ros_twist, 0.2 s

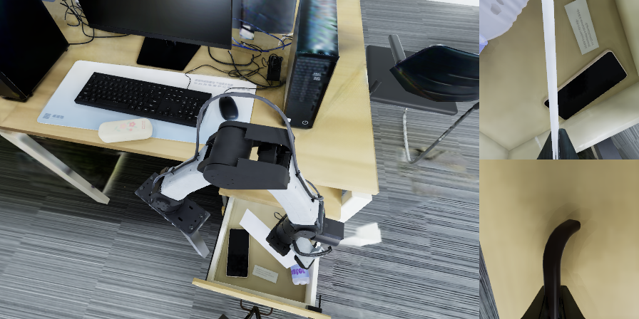R -71 -34 -219, 77 32 -54, 50 22 84, 9. L 114 23 -98, -12 11 -99, -99 9 13, 2. Camera -87 10 683, 40 30 -87, 60 -80 0

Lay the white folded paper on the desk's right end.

right_twist: {linear: {x: 0.000, y: 0.000, z: 0.000}, angular: {x: 0.00, y: 0.00, z: 0.00}}
right_gripper: {position: 0.000}
left_twist: {linear: {x: 0.000, y: 0.000, z: 0.000}, angular: {x: 0.00, y: 0.00, z: 0.00}}
left_gripper: {position: 0.000}
